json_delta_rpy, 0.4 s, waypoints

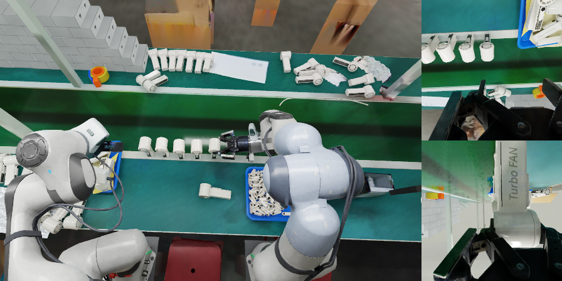R 468 -40 147, -1 96 -28, -100 -1 1, 58. L 344 342 388, 46 2 -89, 1 100 2, 85. Camera 11 -21 1114, 45 0 -89, 3 -100 2

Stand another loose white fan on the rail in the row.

{"right": {"position": {"x": 3.6, "y": 1.5, "z": 0.0}, "rotation": {"roll": 1.1, "pitch": -0.8, "yaw": -0.4}, "grip": 0.20}, "left": {"position": {"x": 0.0, "y": 0.1, "z": -0.2}, "rotation": {"roll": 0.2, "pitch": -0.3, "yaw": -0.1}}}
